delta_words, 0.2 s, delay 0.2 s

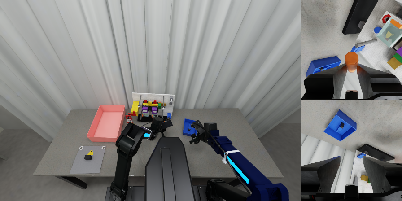R 295 753 417, -9 78 62, -91 19 -37, 44. L 84 832 556, 40 58 70, -34 -62 71, 19. Camera 996, -1 72 70, 100 1 0

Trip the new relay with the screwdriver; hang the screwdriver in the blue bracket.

R right 0 tipaway 0 open 1 L right 10 up 5 away 9 tipaway 5 cw 9 tipleft 16 close 19
